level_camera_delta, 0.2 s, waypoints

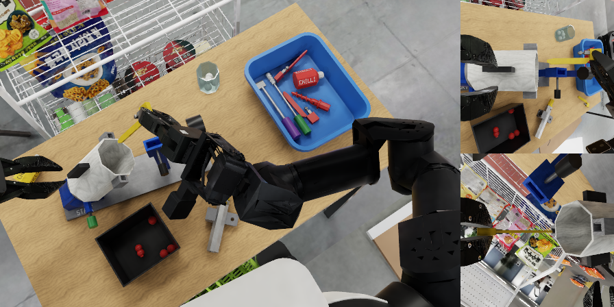R -171 817 385, -65 36 67, -64 -74 -21, 11. L -352 867 264, 67 69 26, 36 1 -93, 26. Camera 1077, 0 94 34, 100 0 0

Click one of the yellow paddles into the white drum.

R472524498503500498489 L499500500500500501501
